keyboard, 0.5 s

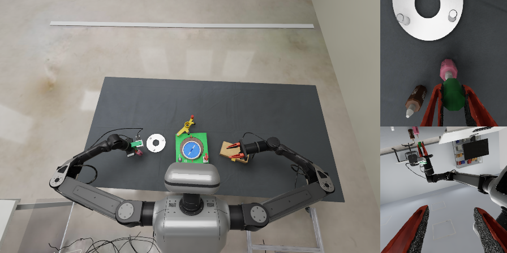R 210 926 216, -98 12 -17, 14 -23 -96, 49. L -361 1100 272, 17 98 6, 30 1 -95, 20. Camera 1225, 0 93 37, 100 0 0

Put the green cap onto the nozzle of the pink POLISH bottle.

L> a2 f8 w3 q1 x7
